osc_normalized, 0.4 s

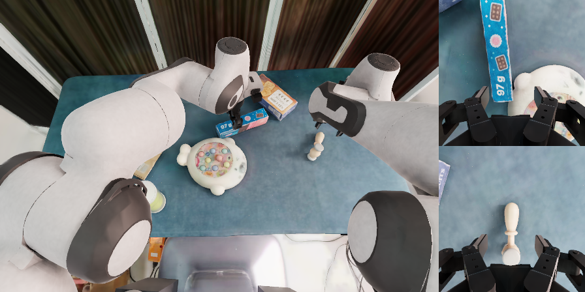R 620 -368 124, 0 -2 -100, -38 -93 2, 64. L 635 -26 142, 0 -3 -100, -93 -36 1, 62. Camera 199 -22 869, 41 4 -91, 7 -100 -2

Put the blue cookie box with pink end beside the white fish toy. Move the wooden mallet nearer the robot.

[0.005, -0.004, -0.027, 0.009, -0.005, 0.004, -0.51, 0.121, -0.107, -0.074, 0.014, -0.001, 0.029, -0.46]
